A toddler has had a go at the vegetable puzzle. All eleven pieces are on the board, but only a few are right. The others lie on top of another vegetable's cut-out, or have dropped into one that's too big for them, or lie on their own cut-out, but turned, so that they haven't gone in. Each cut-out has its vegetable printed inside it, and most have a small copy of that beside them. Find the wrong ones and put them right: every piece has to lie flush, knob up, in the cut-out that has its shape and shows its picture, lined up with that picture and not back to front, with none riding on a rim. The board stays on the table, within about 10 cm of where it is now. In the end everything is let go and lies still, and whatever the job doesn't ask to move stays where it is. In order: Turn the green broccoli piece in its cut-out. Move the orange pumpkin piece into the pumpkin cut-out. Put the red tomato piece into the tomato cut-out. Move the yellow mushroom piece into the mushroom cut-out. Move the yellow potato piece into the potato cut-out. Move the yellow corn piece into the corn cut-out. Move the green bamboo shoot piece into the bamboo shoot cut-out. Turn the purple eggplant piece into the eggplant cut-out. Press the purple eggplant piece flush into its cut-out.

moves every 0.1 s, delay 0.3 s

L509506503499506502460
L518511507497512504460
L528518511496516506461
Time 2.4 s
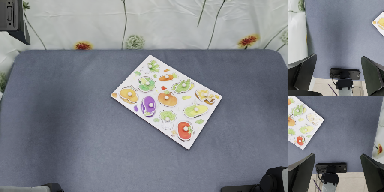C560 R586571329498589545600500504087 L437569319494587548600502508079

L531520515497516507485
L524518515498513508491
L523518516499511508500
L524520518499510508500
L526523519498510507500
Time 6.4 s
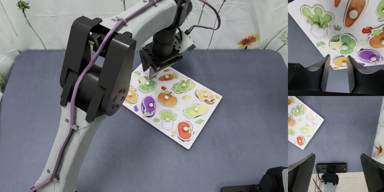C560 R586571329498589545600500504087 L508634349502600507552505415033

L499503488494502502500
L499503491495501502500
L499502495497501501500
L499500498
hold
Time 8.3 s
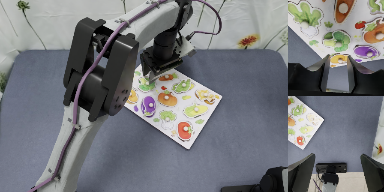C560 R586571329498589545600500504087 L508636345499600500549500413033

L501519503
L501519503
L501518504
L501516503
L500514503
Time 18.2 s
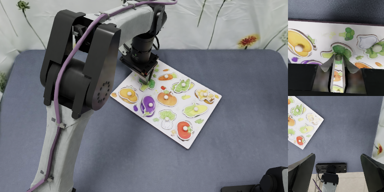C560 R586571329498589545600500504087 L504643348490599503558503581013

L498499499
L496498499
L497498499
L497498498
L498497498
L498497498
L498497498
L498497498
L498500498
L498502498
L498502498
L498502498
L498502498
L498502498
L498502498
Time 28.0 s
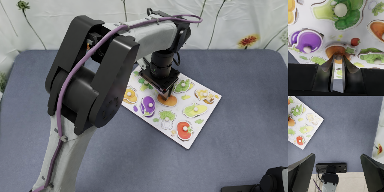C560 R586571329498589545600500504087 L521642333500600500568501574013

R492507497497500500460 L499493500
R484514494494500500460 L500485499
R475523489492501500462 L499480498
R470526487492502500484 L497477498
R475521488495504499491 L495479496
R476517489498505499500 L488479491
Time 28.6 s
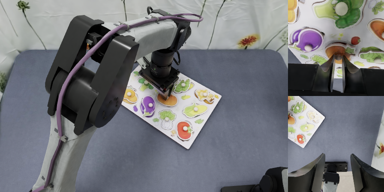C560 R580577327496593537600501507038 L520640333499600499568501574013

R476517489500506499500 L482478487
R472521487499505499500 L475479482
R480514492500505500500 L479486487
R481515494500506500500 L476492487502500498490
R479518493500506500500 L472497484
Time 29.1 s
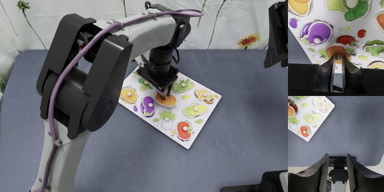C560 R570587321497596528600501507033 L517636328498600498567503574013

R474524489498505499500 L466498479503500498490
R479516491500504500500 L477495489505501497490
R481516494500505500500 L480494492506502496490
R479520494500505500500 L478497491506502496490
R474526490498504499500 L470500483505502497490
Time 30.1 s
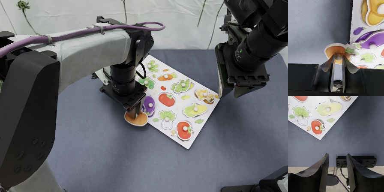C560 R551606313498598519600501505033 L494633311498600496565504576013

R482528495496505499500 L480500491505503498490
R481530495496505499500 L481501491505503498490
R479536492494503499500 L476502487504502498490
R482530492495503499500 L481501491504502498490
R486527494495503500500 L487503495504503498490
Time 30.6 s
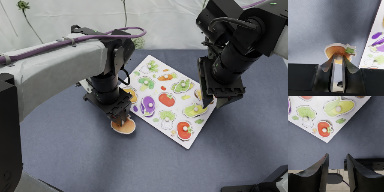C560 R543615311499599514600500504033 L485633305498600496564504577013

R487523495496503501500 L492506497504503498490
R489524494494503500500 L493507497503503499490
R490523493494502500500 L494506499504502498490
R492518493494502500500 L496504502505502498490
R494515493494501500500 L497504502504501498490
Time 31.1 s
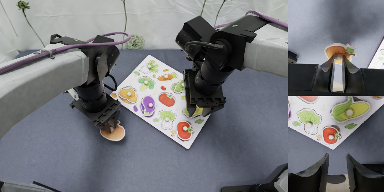C560 R538626310501600510600499502033 L479633301498600496564504577013

R496513493494501500500 L499503503504502498490
R497513492493501500500 L499503504504502498490
R498513491493501500500 L499503503504502498490
R499514491493501499500 L499503503504501499490
R500512491493501499500 L500502503503501499490
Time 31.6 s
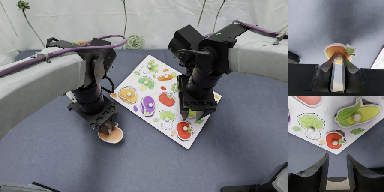C560 R535631310500600506600500502033 L478634300499600497565503576013

R501509492494501499500 L501500503
R501506492495501499500 L501500503
R501505492496501499500
R502504492495501499500
R502505492495501499500
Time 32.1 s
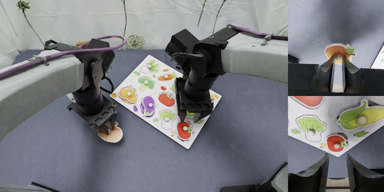C560 R535634310500600504600500502033 L478635301500600500566500575013

R502504493496501499500
R503502493497501499500
R502500495
R502499497
R502499498
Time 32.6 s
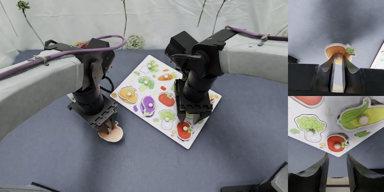C560 R535635308500600501600500501033 L478635301500600500566500575013

R502499498
R502499498
R501499499
hold
hold
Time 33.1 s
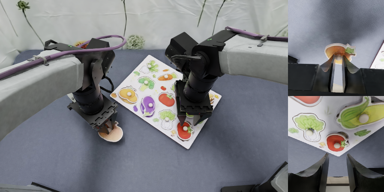C560 R535635308500600500600500501033 L478635301500600500566500575013

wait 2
R499505499
R497510498
R497513497
R495512500
R493512503
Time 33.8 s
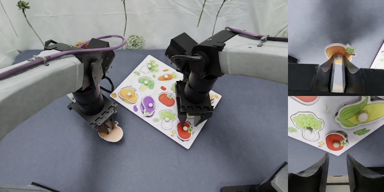C560 R536636307501600499600499500033 L478635301500600500566500575013

R493512505
R494513505
R494513505
R494513505
R494510505
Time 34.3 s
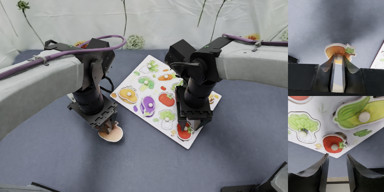C560 R536639305502600498600498500033 L478635301500600500566500575013

R494507505
R494505505
R494504505
R495504504
R495504504
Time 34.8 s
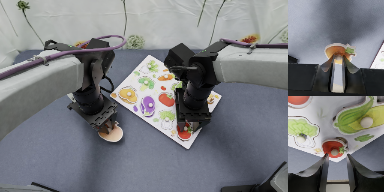C560 R536641306502600498600498500033 L478635301500600500566500575013

R496503503
R497502502
R499501501
hold
hold
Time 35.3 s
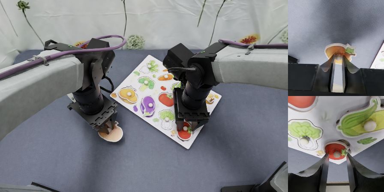C560 R534642307501600500600499501033 L478635301500600500566500575013

hold
hold
R501500500500501499466
R501500500500501500466
R501500500500500500484
R501500500500500500488
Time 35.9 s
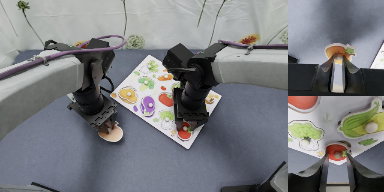C560 R534642307500600500600500500016 L478635301500600500566500575013

R501500500500500500488
R500500500500500500488
R500492500
R500483500
R499477503500491500490
R498470506500483501490
R490470520501476502490
R486474529501472502490
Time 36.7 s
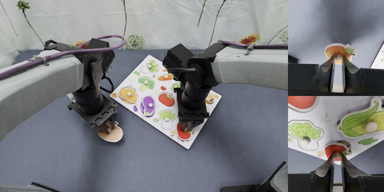C560 R534641307501600499600499502012 L478635301500600500566500575013

R483483535500469501490
R484492536498468500490
R486495535498468500490
R486494535499469500490
R491493524499476501490
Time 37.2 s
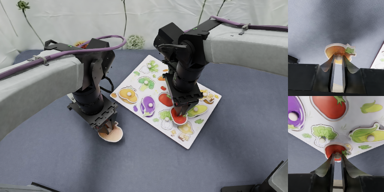C560 R527635320499600502594501533012 L478635301500600500566500575013

R493495521499478501490
R495497518498479500490
R494499520498480500490
R496503516499480501490
R499504509499480501490
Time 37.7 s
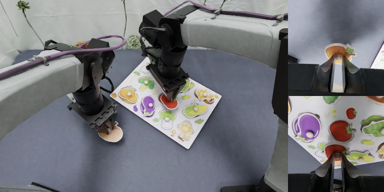C560 R522635329498600502583501556012 L478635301500600500566500575013

R500504507499481501490
R499504507500484501490
R498506506500489502490
R497506506500492502490
R497508505500495502490
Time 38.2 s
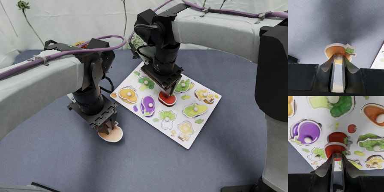C560 R522638332499600500569501573012 L478635301500600500566500575013

R497510504500496502490
R498508503500497502490
R498506502500497501490
R498504503
R498503503
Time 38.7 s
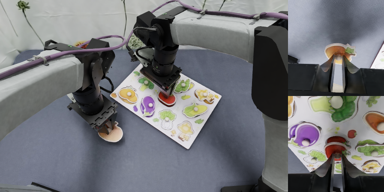C560 R521640333498600500566501575012 L478635301500600500566500575013

R499503503
R499502503
R499502502
R498500502
R498499502
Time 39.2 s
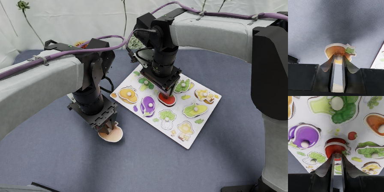C560 R521641333498600500565501576012 L478635301500600500566500575013

R499499502
R499499502
R499498502
R499498502
R499498502
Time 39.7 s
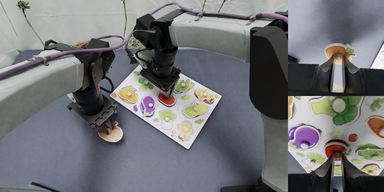C560 R521641333497600500564502577012 L478635301500600500566500575013

R499498502
R499498502
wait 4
R503502501500501500490
R505504502500502500490
R504503501
R503503500
R502503497
R501503497
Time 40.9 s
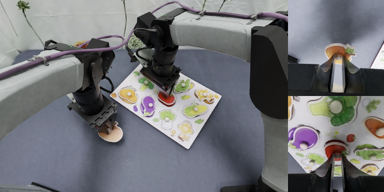C560 R521641335496600501565502576012 L478635301500600500566500575013

R501503497
R501503497
R501503497
R502503497
R502503496
R502502497
R501501498
hold
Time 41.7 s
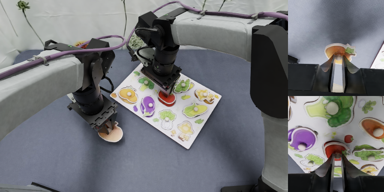C560 R522642335497600501565502576012 L478635301500600500566500575013

hold
hold
hold
hold
R497499498
R495500497500499500490
R496499497
R497499498
R497499498
R498499498
R498499498
R498500498
R498499499
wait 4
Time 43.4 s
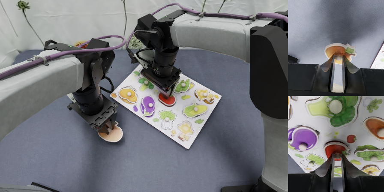C560 R521642334497600500565502576012 L478635301500600500566500575013

R500502499499500500508
R501505498
R502506498498500499500
R502506498
R501505499
R501505499
R501504499
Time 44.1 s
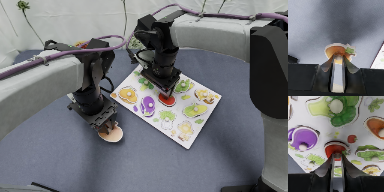C560 R521642334497600500565502576013 L478635301500600500566500575013

R501503499
hold
hold
hold
R501500500500500500521
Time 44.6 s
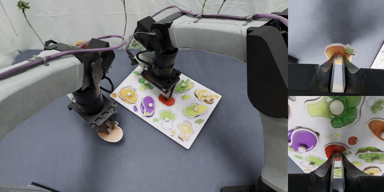C560 R522643333498600499565503576013 L478635301500600500566500575013

R500500500500500500521
R500500500500500500514
hold
hold
hold
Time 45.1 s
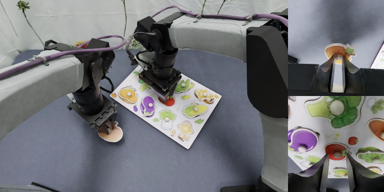C560 R522643333498600499565503576033 L478635301500600500566500575013

R500492500
R500484500
R503477501
R505471502501499500500
R519472503
R533473503502497500500
R531475504503497501500
R538476504503497501500
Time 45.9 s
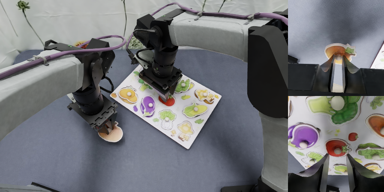C560 R523641333499600496565503576033 L478635301500600500566500575013

R539480504504495501500
R532483502504495501500
R535484506505495501500
R535484510506494501500
R530485509506495501500
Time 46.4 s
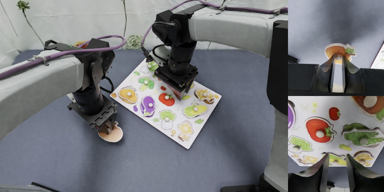C560 R538639333500600494565504576033 L478635301500600500566500575013

R529487510507495501500
R524490510507495501500
R523491509507494501500
R518495510508495501500
R513496510508495501500
